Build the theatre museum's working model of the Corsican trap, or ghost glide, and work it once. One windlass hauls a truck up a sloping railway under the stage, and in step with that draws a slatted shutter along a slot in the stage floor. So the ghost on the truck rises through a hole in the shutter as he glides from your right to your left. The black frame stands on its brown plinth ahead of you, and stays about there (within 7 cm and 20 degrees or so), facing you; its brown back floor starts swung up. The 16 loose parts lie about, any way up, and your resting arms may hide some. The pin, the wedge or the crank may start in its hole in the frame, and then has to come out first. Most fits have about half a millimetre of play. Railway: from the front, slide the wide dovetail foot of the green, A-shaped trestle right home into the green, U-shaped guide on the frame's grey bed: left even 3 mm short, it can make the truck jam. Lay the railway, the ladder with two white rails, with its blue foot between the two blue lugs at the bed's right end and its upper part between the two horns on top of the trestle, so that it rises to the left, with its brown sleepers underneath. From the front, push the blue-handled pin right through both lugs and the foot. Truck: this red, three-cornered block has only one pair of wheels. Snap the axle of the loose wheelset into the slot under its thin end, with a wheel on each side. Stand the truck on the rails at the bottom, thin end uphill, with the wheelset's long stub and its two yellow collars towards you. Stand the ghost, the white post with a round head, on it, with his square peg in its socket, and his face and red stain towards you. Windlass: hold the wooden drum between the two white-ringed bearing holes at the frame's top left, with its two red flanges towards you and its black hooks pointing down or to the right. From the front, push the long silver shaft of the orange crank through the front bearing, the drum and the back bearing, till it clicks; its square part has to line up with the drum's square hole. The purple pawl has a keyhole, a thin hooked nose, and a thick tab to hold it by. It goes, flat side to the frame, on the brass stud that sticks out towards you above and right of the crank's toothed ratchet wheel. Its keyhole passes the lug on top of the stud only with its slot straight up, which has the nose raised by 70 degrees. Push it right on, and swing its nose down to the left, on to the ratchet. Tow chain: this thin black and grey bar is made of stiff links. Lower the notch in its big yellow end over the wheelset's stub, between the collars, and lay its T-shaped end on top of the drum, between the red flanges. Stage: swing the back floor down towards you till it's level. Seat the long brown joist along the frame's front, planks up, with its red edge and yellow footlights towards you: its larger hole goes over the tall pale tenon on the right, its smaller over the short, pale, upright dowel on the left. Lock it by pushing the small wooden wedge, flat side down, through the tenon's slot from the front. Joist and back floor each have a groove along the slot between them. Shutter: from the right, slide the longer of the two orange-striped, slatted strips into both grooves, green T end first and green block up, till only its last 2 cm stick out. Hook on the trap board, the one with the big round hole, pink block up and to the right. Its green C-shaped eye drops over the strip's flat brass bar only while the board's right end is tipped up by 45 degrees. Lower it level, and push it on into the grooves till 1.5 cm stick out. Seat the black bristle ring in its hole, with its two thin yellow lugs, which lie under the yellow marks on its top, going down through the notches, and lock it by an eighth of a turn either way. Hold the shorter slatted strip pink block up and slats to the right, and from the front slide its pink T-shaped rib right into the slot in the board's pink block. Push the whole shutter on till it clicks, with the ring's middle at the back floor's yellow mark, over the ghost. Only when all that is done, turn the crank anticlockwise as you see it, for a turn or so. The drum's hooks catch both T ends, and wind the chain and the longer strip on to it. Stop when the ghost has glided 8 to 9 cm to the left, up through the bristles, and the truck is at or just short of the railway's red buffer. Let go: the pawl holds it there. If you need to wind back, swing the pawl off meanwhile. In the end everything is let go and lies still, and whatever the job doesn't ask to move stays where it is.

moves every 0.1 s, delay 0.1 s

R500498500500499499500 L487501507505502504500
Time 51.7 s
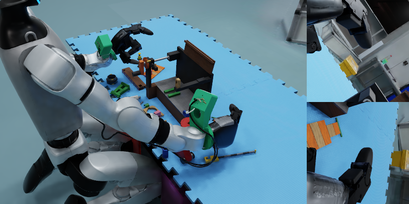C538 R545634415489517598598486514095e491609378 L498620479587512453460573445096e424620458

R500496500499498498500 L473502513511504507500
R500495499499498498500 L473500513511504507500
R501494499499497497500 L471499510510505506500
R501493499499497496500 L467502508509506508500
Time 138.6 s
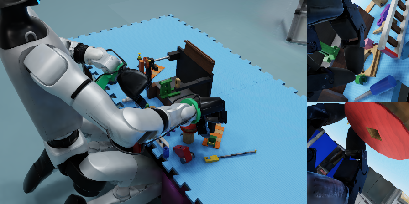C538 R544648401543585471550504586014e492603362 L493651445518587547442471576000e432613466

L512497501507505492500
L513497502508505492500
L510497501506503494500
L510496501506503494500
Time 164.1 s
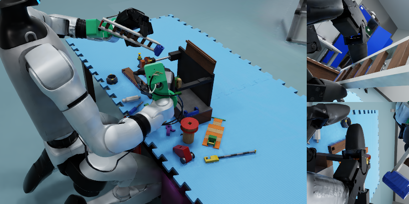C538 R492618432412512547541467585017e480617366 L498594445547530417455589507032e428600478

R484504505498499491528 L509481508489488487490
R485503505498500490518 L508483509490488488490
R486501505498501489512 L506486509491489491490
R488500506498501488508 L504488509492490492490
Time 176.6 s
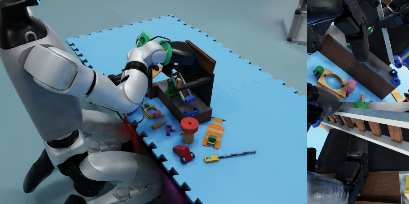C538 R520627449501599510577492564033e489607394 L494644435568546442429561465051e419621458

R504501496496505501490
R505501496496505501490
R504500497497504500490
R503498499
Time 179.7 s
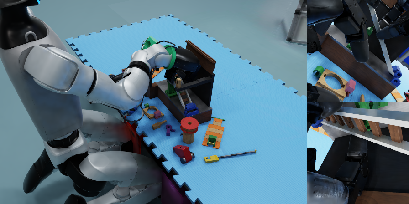C538 R522632447496600503579502561033e488606396 L494644435568546443429561465051e419621458

hold
hold
hold
hold
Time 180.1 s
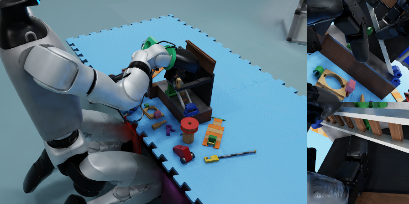C538 R522633447495600503579502561033e488606396 L494644435568546443429561465051e419621458

R500503499500499501490
R500504499501499502490
R501505499
R502504499
R502504499
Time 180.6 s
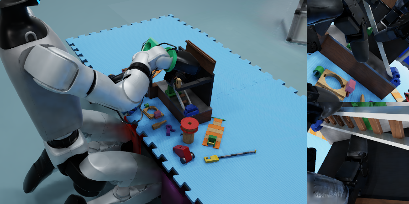C538 R522634446493600504579504562032e488607395 L494644435568546443429561465051e419621458

R502503499
hold
hold
hold
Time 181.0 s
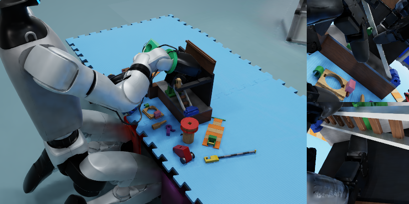C538 R522635446493600504579503561032e488607395 L494644435568546443429561465051e419621458

hold
R500501500500499500514
R500501500500499500513
R500501500500499500510
R500500500500500500505
R500498500500501500505
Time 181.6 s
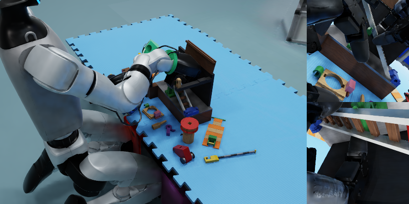C538 R522636446493600504578503562034e488607395 L494644435568546443429561465051e419621458

R501498500500501500505
R501498500500500500505
R500498501
hold
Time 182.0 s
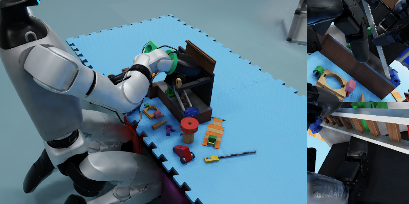C538 R522635446492600504578504562034e488607395 L494644435568546443429561465051e418620459

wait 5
R500494500 L495499503501503502500
R501487500 L490499506502507505500
R502486499500499498500 L488497506503509508500
R502489498 L488496505502509509500
R502495498500498497500 L490495505502509509500
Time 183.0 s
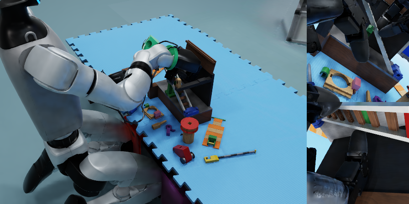C538 R522632446493600504577503564034e489606394 L490644437559553438422557474051e416618463

R502497499500497496500 L491494506502509508500
R502499499500496496500 L492493507502509508500
R502500499500495496500 L492492507503508509500
R502501498500496496500 L493492508503507509500
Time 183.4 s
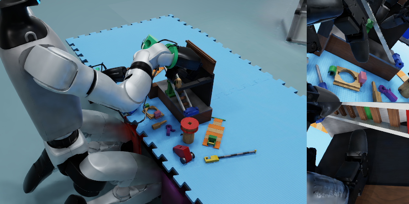C538 R523630446497600504575500566034e490606393 L486643438545561434414549486051e414614468

R502501498500496496500 L494491509503507509500
R501501498500496497500 L495491510503507509500
R501501498500496496500 L495491510504506509500
R501501498500496496500 L495490511504506509500
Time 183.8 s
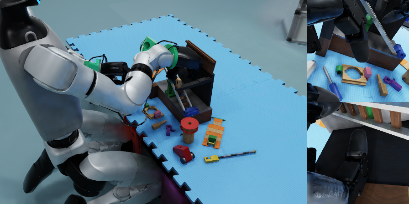C538 R523630446501600504571497570034e490606391 L484641441531568434408539497051e413609473

R501501498500496496500 L495489512505506510500
R502500498500496496500 L496488513505505510500
R501500498500495496500 L496487513505505511500
R501500498500495496500 L496486513505504511500
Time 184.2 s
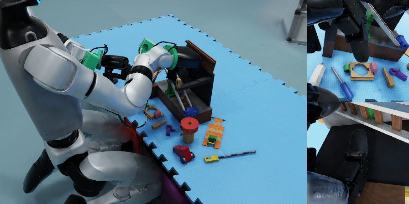C538 R523630446505600504567493574034e490607390 L481638444516575436404527507051e413603477

R501500498500495496500 L496485514506504511500
R501500498501495496500 L496485515506504511500
R501500498501495496500 L496484516506503511500
R501500497501495496500 L497484516505502511500
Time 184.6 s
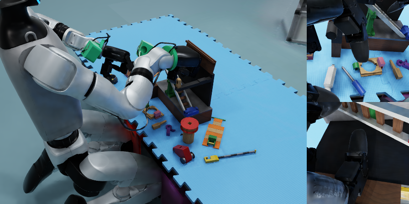C538 R523630445510599505562490578034e491607388 L479634448501581442402512516051e414597480

R501500497500495496500 L497483516505501510500
R501500497500494496500 L499483517505500510500
R500500498501494495500 L500482518505499509500
R499499497501493495490 L503482519505497508500
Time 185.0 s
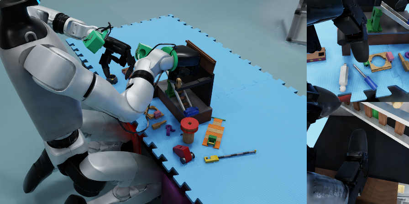C538 R524629445515599506555486582034e491607385 L477630452488584447402498519051e415592482

R499499497501492495490 L504481521505496508500
R499498497501491494494 L509479524504494508500
R498499497501491494500 L512477527504492508500
R495499497501490494500 L516476528502489508500
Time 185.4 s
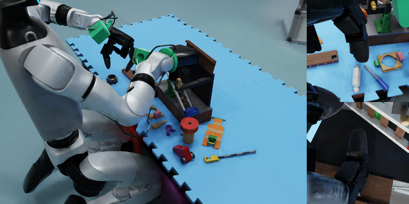C538 R523628444522597509545482588031e492607382 L479624458480585451402486516051e419588483

R494498497501490494500 L518476525501489507500
R493498497501489494500 L522475523500488506500
R493498497501488494500 L525473523499487505500
R492498497501488495500 L529470520497485506500
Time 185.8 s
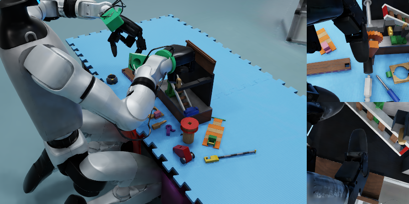C538 R522628443528595512533479592031e492607378 L484618463477584451403478508051e425585483

R492499497501489496500 L531468517495484506500
R493500497501492498500 L524473513496486504500
R493500495501491497500 L522473510495487504500
R492500494501490497500 L524470506494487504500
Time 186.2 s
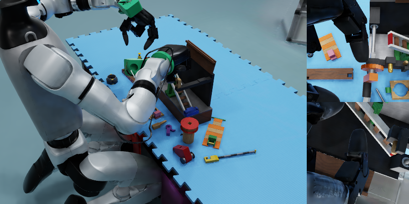C538 R519627442533593516517477596031e493606374 L494610466478580445405470495051e436580481

R491500492500488496500 L527466501493487504500
R490500493500487496500 L524468499492487505500
R490501491500487497500 L519472496492489504500
R490502491500488498500 L516475494493490504500
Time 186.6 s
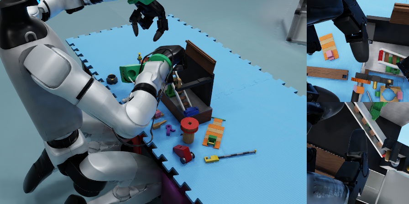C538 R516627440537591521500478597031e493605370 L503601464478575437408463487051e445576477

R490503490500489499500 L513477492494492503500
R490503491500489499500 L512478490494493503500
R490504491499489499500 L512478485493492504500
R490506492499489500500 L513477479492492506500
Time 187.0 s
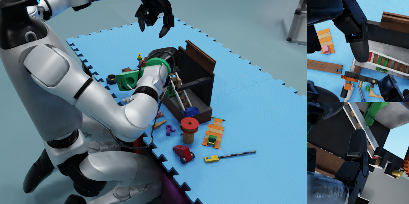C538 R513628437537590524487479597031e493603366 L506597460478570432411457484051e451572472

R490508494499490501500 L513479473491491507500
R489510495499490502500 L512482470492491508500
R489513495499490503500 L510485474493491507500
R488516495498490503500 L508487477494492506500
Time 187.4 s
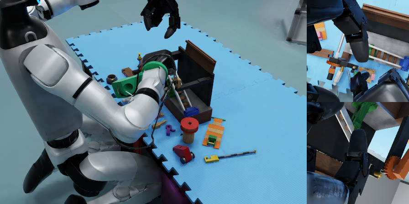C538 R508630436534590529471481594030e493602365 L511592447475562425418446483051e459568463

R486521498498488504500 L505489484495493505500
R483525500497486505500 L504490486497493504500
R479529502497483506500 L503491488497494503500
R477531502496482508500 L503491489498494502500
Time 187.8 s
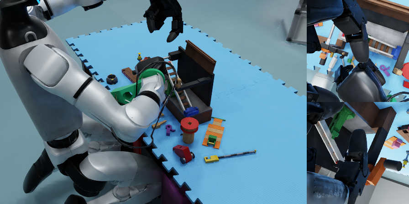C538 R502638437525592532455482587030e493603367 L512591440475557422422440481051e462566456

R486522500497488506500 L502491494498496501500
R487520498496491506500 L501492499499496500500
R487518498496491506500 L501493503499497499500
R490514499497493506500 L501493503
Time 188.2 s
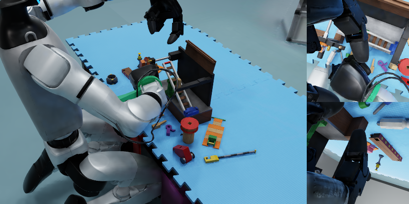C538 R496645438514594531442482580030e494604372 L512590438476556421424438479051e463565453

R491513498497494506500 L501493503
R491512497497495506500 L501493503
R490512498497494505500 L501494502
R494509498498496505500 L501496501
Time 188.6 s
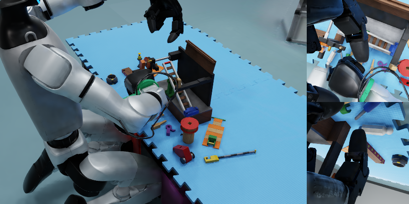C538 R492649438507596529435483574030e494605375 L512589438477556420424439479051e463565454

R495507498498497504500 L501497501
R496506498498498504500
R495506498499498504500
R495506498499498505500
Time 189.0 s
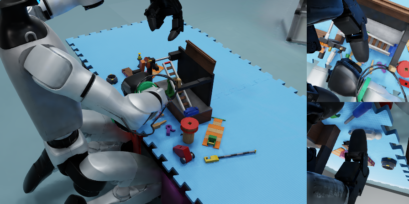C538 R490652437503596527432483571030e494605378 L512588439478556420424439478051e463564453

R495506498498498505500
R496504499498499504500
R498502499499500503500
hold
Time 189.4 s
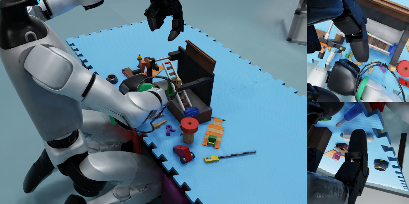C538 R488653437500597525430482569030e493605379 L512588439478556420424439479051e463564453

hold
R501500500501502502500
R501500500501502502500
R501499501501502502500
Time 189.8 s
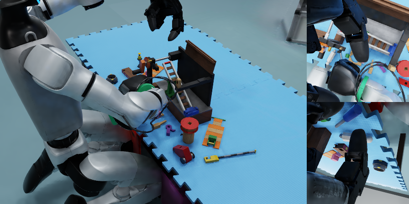C538 R488653437500597525429482568030e493605379 L512588439478556420424439479051e463564453

hold
hold
hold
hold
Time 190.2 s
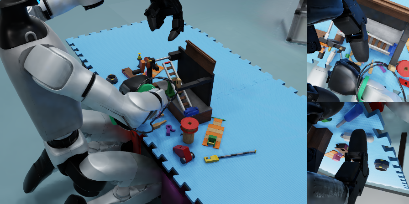C538 R488653437499597526431481569030e493605379 L512588439478556420424439479051e463564453

hold
R500503502497500502500
R499506503495501503500
R500510503495501502500
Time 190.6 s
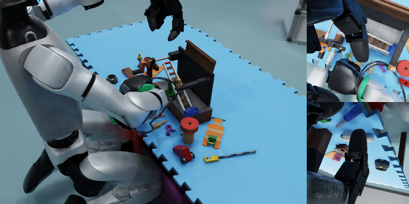C538 R488654438497597525431480570030e493606380 L512588439478556420424439479051e463564453

R501511501497500500500
R501510501
R502510500
R502510500
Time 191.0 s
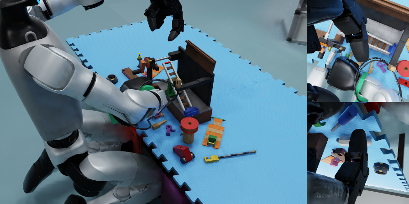C538 R487657439495597523433480571030e492607384 L512588439478556420424439479051e463564453

R502507499
R502506499499499498489
R502504499499499498489
R502505499498499498491
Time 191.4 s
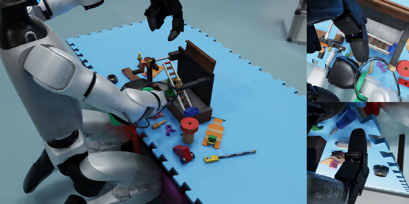C538 R487659439495597523433480571023e491607386 L512588439478556420424439479051e463564453

R502504499
R501503499499499498481
R501503498499499498482
R501502498499499498489
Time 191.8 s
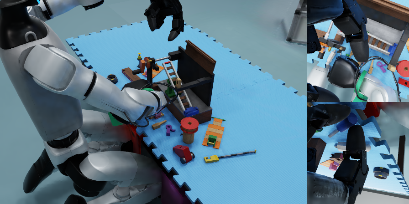C538 R488659439495597522433480571013e491607386 L512588439478556420424439479051e463564453

R501502498499499498492
R501502498499499498492
R501502498499499499492
R501502498
R501502499
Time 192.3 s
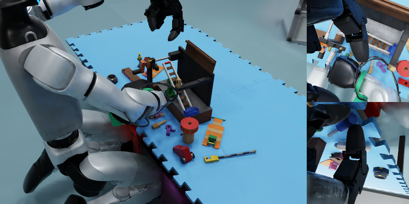C538 R488659439495597522432480571012e491607386 L512588439478556420424439479051e463564453

R501502499
R501501499
R500501499
hold
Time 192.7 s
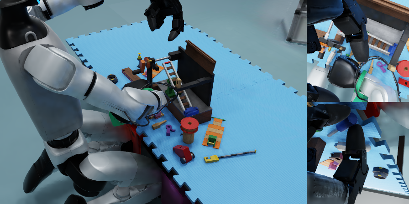C538 R488659439495597522432481571012e491607386 L512588439478556420424439479051e463564453

R500493499
R500485499
R502481500499501498492
R502478505500501497492
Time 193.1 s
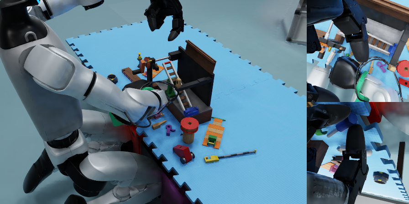C538 R489658437499599517431487572012e493606384 L512588439478556420424439479051e463564453

R504482506499501494492
R507485505498502492492
R508487504498503491492
R508488503498503491492
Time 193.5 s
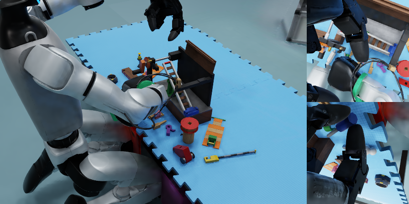C538 R491655436510599509431500573012e494604381 L512588439478556420424439479051e463564453

R508489502497503491492
R508490501497503491492
R509490500496503491492
R509489499496504491492
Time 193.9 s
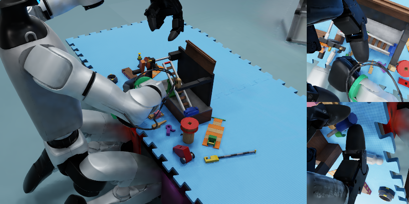C538 R495654434522597500434515574012e495603379 L512588439478556420424439479051e463564453

R509489498495505490492
R509489497495505490492
R508489497496505491492
R508490496496505492492
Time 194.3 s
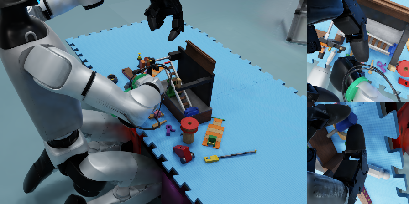C538 R498652430535593488441532574012e496602377 L512588439478556420424439479051e463564453

R508490497497506492492
R508490497497506493492
R508491496497506493492
R509492495496506493492
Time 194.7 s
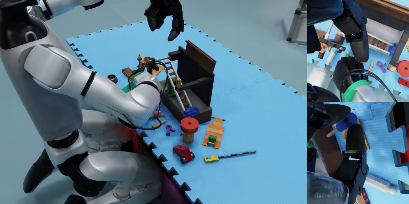C538 R501650427543587478450544575012e496601376 L512588439478556420424439479051e463564453

R509492494496507492492
R510493492495507491492
R510493491495508491492
R510494490495508492492
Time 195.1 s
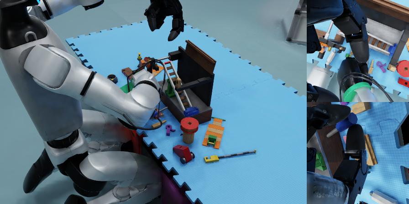C538 R504649423549580466461555574012e496601375 L512588439478556420424439479051e463564453

R509494490495508492492
R508493490495508492492
R507493491496508493492
R506493492496508494492
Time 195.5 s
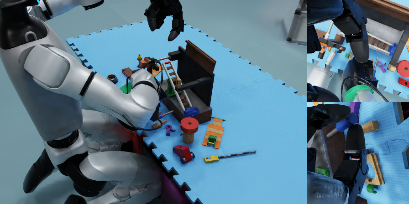C538 R507647418552572454474565571012e496601374 L512588439478556420424439479051e463564453

R505494495498506495492
R504495497499504496492
R503495497500504496492
R503495496499504496492
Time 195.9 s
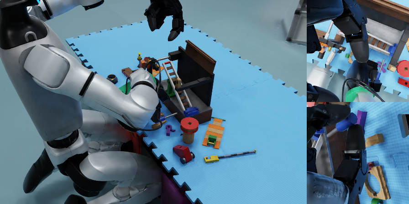C538 R508646415553566446482570569012e496601373 L512588439478556420424439479051e463564453

R504495496499504496492
R504495497499504497492
R503495499500503498492
R501496501
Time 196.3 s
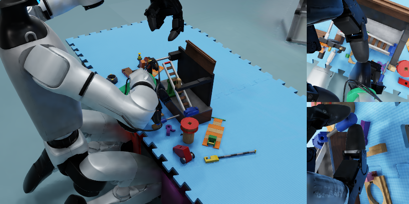C538 R509645413552562441488574566012e496601373 L512588439478556420424439479051e463564453

R501497503
R501497504503500499492
R501497504503500499492
R501497504503500499492
